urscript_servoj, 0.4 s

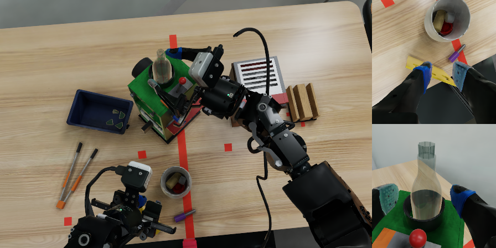R joints 32 22 -39 70 31 30 2, 412 20 263, 56 82 -6, 83 -56 2, 59. L joints 7 -38 35 125 -37 23 67, 176 69 128, 26 -32 -91, -40 -89 20, 25. Camera 149 0 813, 26 -3 -96, -10 -99 0
servoj([0.5591, 0.3795, -0.6773, 1.2278, 0.5408, 0.5283, 0.0427]) # right
rq_move(94) # right
servoj([0.1287, -0.6703, 0.6076, 2.1758, -0.6420, 0.4025, 1.1682]) # left
rq_move(187) # left

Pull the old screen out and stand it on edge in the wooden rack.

servoj([0.5291, 0.4296, -0.6707, 1.2840, 0.5677, 0.5260, 0.0423]) # right
rq_move(93) # right
servoj([0.1440, -0.6927, 0.6128, 2.1918, -0.6112, 0.3753, 1.1334]) # left
rq_move(190) # left
